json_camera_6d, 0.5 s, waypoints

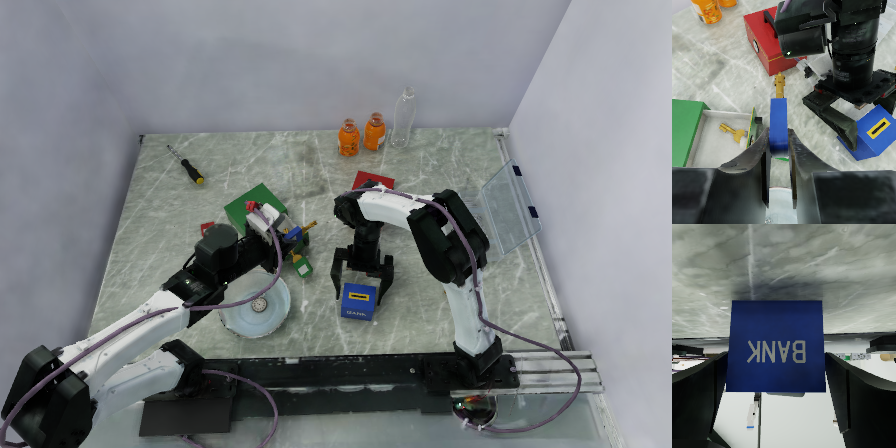R 54 168 954, -7 87 49, 99 12 -7, 88. L -100 35 876, 68 -44 59, 72 56 -41, 14. Camera 952, 0 -52 -85
{"right": {"position": [0.054, 0.168, 0.954], "rotation": [0.121, -0.480, 0.869, 0.990, 0.121, -0.071], "gripper": 0.088}, "left": {"position": [-0.100, 0.035, 0.876], "rotation": [0.148, -0.700, -0.699, 0.721, 0.560, -0.408], "gripper": 0.014}}

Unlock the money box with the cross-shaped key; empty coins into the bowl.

{"right": {"position": [0.055, 0.170, 0.956], "rotation": [0.120, -0.482, 0.868, 0.990, 0.123, -0.069], "gripper": 0.084}, "left": {"position": [-0.100, 0.035, 0.876], "rotation": [0.150, -0.699, -0.700, 0.720, 0.562, -0.407], "gripper": 0.000}}
